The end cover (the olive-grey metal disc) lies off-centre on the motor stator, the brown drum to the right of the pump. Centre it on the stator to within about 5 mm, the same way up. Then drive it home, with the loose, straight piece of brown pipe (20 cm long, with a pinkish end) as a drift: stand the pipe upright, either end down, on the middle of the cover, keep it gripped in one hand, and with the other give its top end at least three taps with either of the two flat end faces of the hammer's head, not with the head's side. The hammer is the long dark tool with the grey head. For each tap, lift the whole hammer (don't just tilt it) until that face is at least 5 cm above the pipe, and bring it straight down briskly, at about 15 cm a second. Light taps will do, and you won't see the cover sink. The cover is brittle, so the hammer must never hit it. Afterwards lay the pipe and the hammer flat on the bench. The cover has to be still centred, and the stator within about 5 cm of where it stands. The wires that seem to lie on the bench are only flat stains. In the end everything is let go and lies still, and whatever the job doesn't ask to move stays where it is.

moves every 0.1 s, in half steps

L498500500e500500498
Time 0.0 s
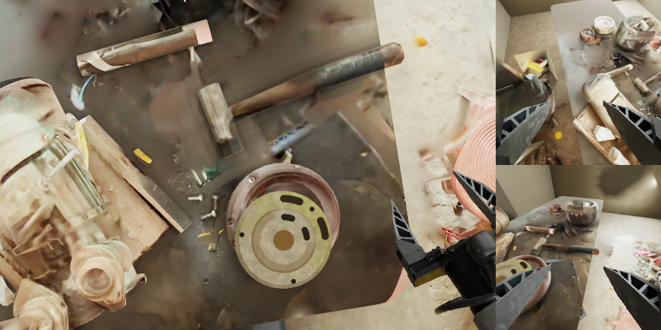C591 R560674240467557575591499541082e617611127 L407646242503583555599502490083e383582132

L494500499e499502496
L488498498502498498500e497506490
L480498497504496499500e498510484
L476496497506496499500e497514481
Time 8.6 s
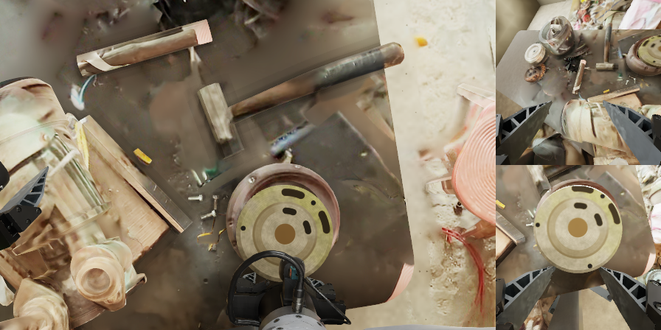C591 R518695209502598520600500491066e586597207 L447650255527583549548533419083e388587159

R500498514
R500498514
R501498510e507510497
R499498506e507510497
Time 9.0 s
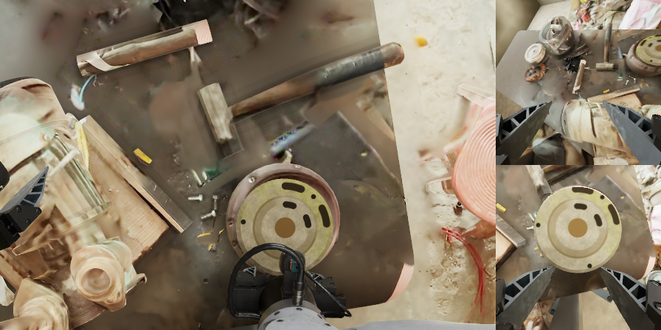C591 R518695211502598521600500491066e586598206 L447650255527583549548533419083e388587159

hold
hold
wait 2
R501500504
R501500508
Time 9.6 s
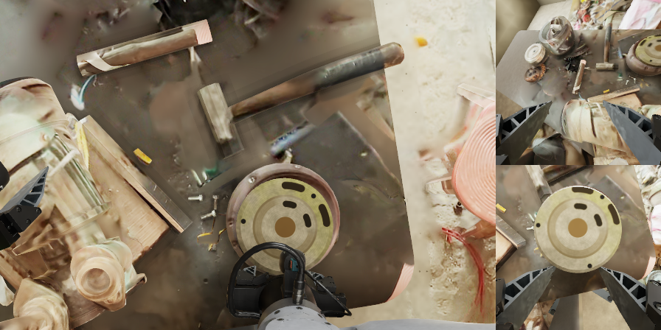C591 R518695211502598521600500491066e587598206 L447650255527583549548533419083e388587159

R501500510
R501500510
R500498502
R499496494
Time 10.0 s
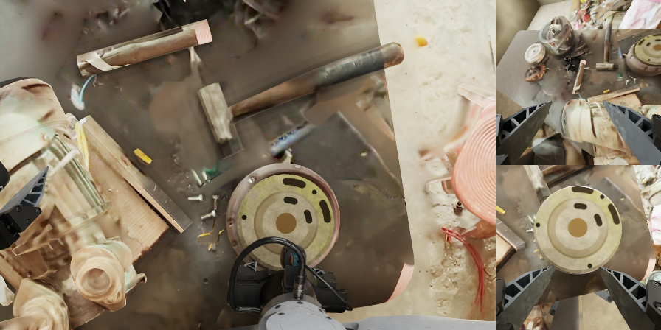C591 R518695212502598521600500490066e587598206 L447650255527583549548533419083e388586159

R497478490
R497460492 Le504486501
R497454510502488498490 Le504486501
R499456522505478495490
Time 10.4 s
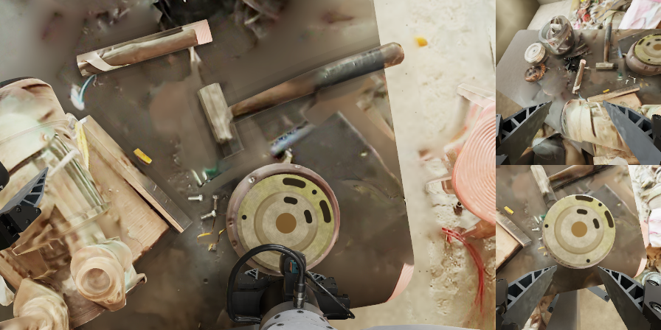C591 R518689212503598521600498496060e588595205 L447650255526583549548533419083e388585159

R500468538507470493494
R501480549507464493500
R504488557507462491500
R504488555507464491500
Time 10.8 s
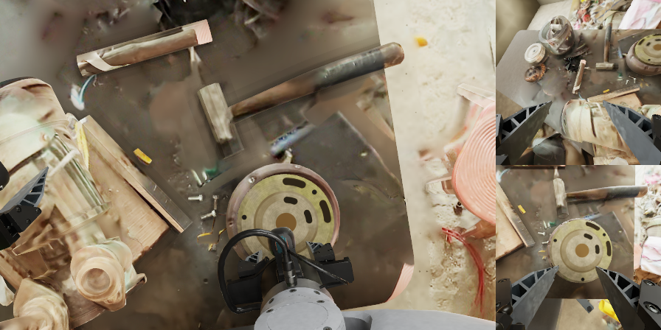C591 R518685221502597526597492522057e589590204 L447650255526583549548533419083e388585159

R504488555507464491500
R504490553507462491500
R504490553507462491500
R504490553507464491500 Le504486501
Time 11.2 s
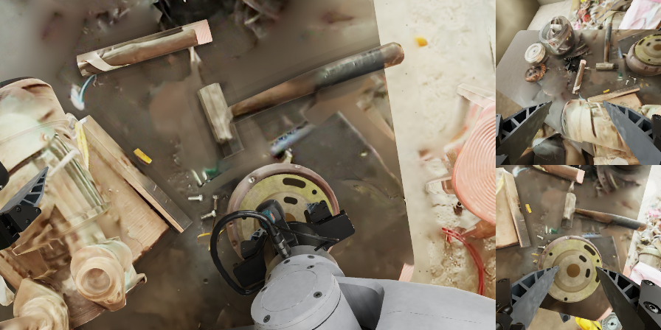C591 R518683232500595531586484548057e589588203 L447650255527583549548532419083e388585159

R504488555507464491500 Le504486501
R504488553507464491500
R505494551505464493500 L507510509500502502465
R505500547501464492500 L512520516497504504465
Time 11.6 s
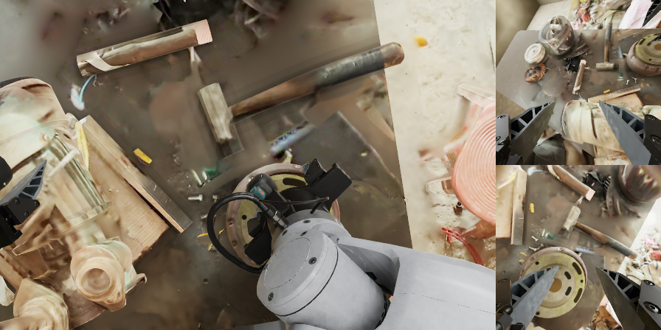C591 R519681242496594535568477569057e590586202 L448651256526583549547533418061e390583161

R508508542495464491500 L522534531497506506478
R506516539491464493500 L528544541497508508495
R505520537489464492500e472480514 L532550545495510509500
R505520537489464490500e457466518 L530550545495510509500
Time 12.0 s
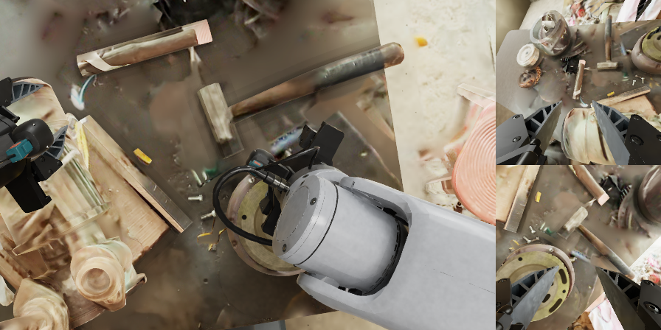C591 R519685249492596527546480587057e587585204 L453659264525586545540533415048e397583172

R504514541492464489500 L530550547497508510500
R504514543491464491500 L530552545497508510500
R502516541489464490500 L530550545497510510500
R504516541489464490500e430474524 L528550545495510509500
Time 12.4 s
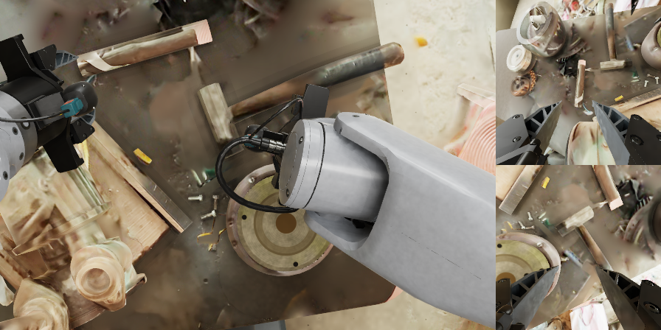C591 R520688257492598517520485597057e577581208 L460668273523588541533533412048e407586184

R502516541491462491500e426480523 L523556538497508508500
R506516543494460487500 L518560531499506506500
R504516541492462489500 L511568522497504506500
R503518535491466491500 L509562520
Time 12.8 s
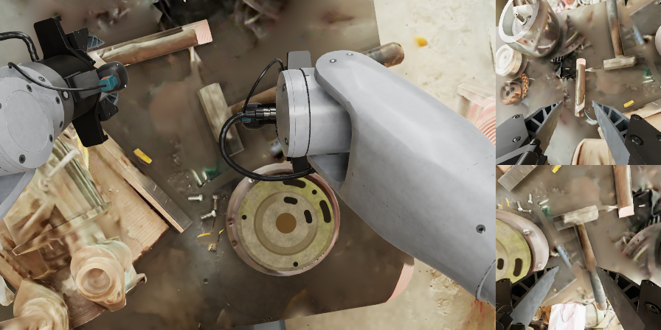C591 R521691265494599509492491599057e565580212 L464680279521590539528533410048e415592191

R502514525495478493500 L504542511
R499512518495482493500 L503534510500502502500
R500510516495482495500 L502532512
R500510516495484495500 L503532508499502504500
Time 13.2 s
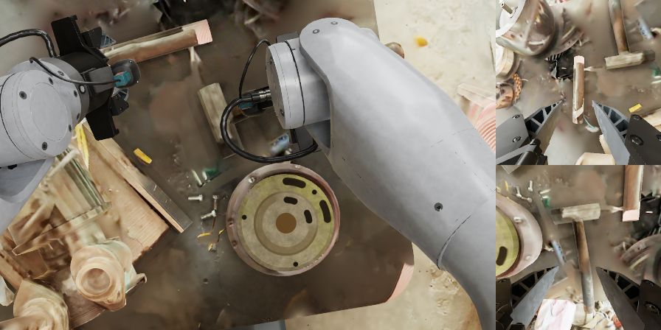C591 R521693269497600504478495597057e558584214 L465688281521590538527532409048e419596194

R500510512495486495500 L501524508
R501508510496488497500 L501518508
R499506504498494498500 L497510506
R501504504498494498500 L497506506
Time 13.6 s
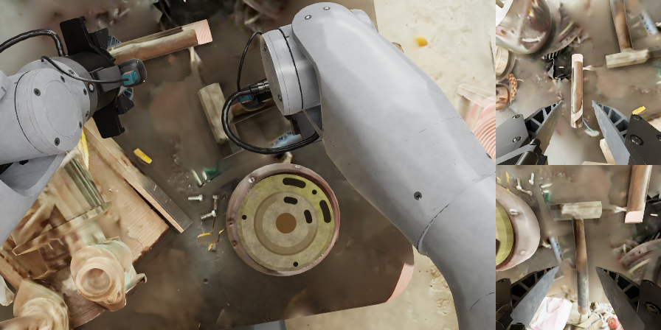C591 R521694271499600502471498596057e555586215 L466692281520590537527532409048e421599195

R499504504498492498500 L499506508
R501504506498494498500 L499508506
R499506504498494498500 L499508506
R499504506498494498500 L497508506502502502500
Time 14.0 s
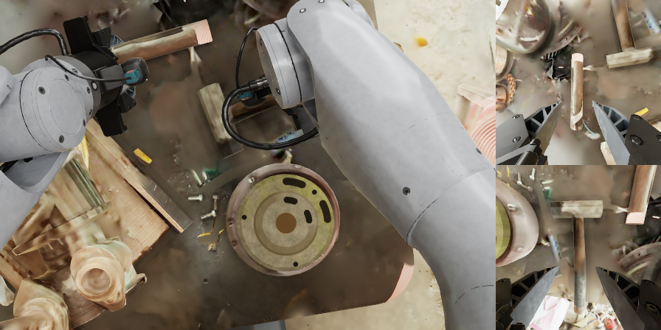C591 R521695272500600501467499594057e553588216 L466693282520590537526532409048e422600196

R499504504498492498500 L499508506
R500504502 L497504506
R500502500 L497500506
L495498505
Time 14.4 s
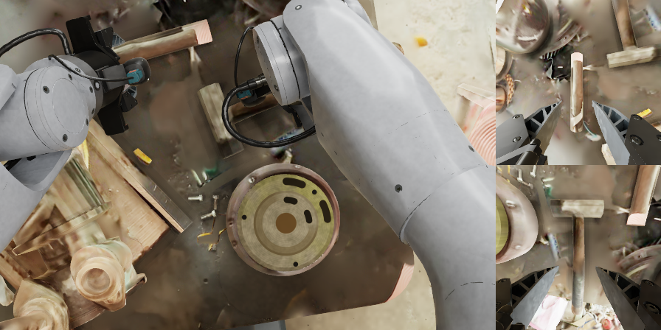C591 R521695273500600501464499593057e552589216 L467695282520590537526532409048e423601196

L495498503
L495496503
L495496503
L499496504
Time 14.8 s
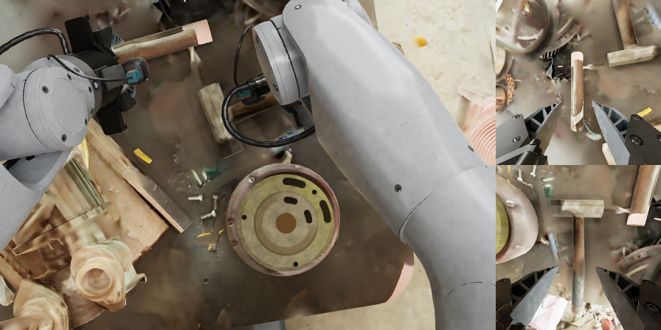C591 R521695273500600501464500593057e552589216 L466695282520591538525532409048e423600196

hold
hold
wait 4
R500520500 L503518507
R500538500 L506538515
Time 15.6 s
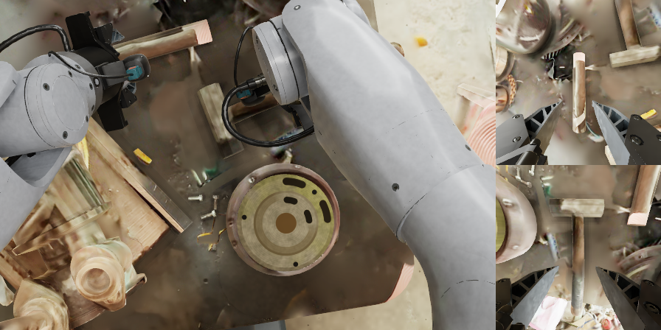C591 R521697273500600501464499593057e552590216 L466696284520590539526533409048e425602197

R499560496 L510560518
R496570497 L511568520496498501500
R497570495498500502500 L511568520
R499564496 L511564520
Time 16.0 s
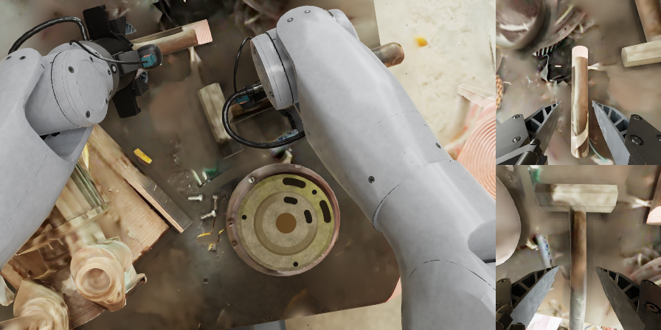C591 R521710273500600500464500593057e549599217 L469707289520591538526532409048e435612199

R500548498 L508550513
R498534498 L505538507
R498516500500500500460 L504520503500500500460
R500506502500500500460 L500510498500500500460
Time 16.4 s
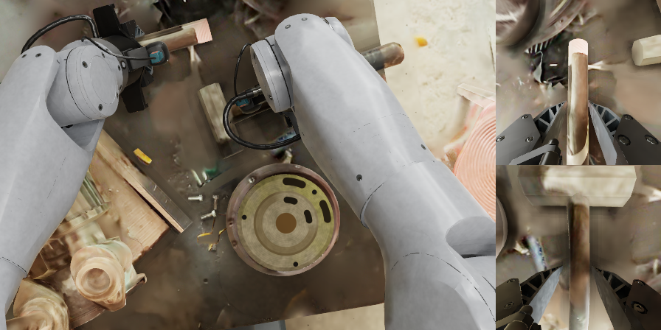C591 R521715272500600500464500593038e548605217 L470713291519591538526532409034e442618199

R500500502500500500460 L500502498500500500465
R500500502500500500469 L498502498500500500468
R500500500500500500469 L498502498498500500468
R500500500500500500469 L498502498498500500468
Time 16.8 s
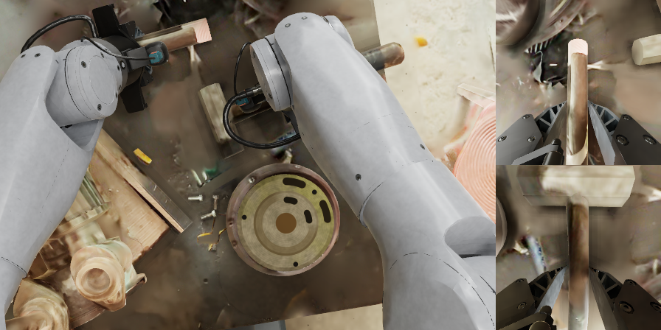C591 R521715272500600500464500593032e547605217 L470713291520591537526532409033e442618199

R500480500 L500490500
R502462500 L500478498
R507428505509498505490 L504454501501506504490
R513406506516496513490 L507434507505512507490
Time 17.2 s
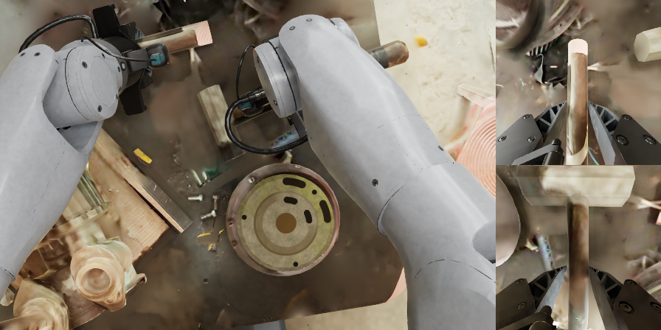C591 R521710271499600501463499593032e550598217 L470710289519591536524531408033e439615200

R522392503518494517490 L513426508507520509490
R526390504522494517490 L513428506507524509490
R520408503518494515490 L512442504505520507490
R514428500512496512490 L507456505503514507490
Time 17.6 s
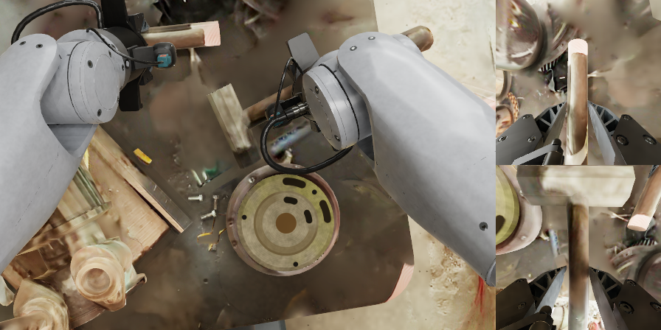C591 R525690271487598514459482589032e566580211 L473697290519591537508536407033e436605201

R508460503507498507490 L501476504501508504490
R503480505 L501488504
R499492504 L502496502
R497494504 L502496502
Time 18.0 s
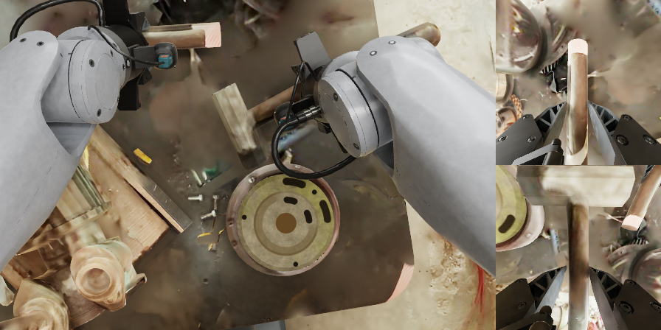C591 R526687271485598515459480589032e569577210 L473696290519591537505536407033e436603201

R497494504 L499494504
R497494506 L499494504
R497496504 L499496504
R497496504
R499498504
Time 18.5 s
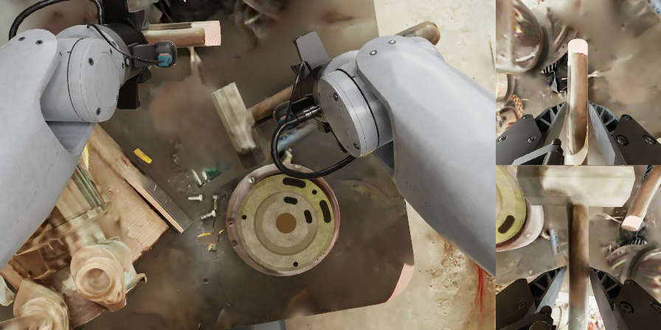C591 R526687271485598516459479589032e569577210 L473695290519591537505537407033e436603201

R500498502
hold
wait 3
R507488497505498505490 L503494496502506502490
R511474494511496508490 L505490495503512505490
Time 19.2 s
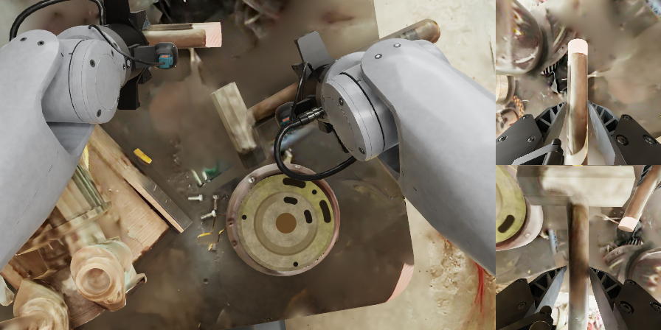C591 R526685271483597518458476588032e572575208 L474694290519591537502537407033e436602201

R522460489516496513490 L509482491504524511490
R524450487520494517490 L512478488506532515490
R526446486519492519490 L516474486506536515490
R526446488519494519490 L516472484506536515490
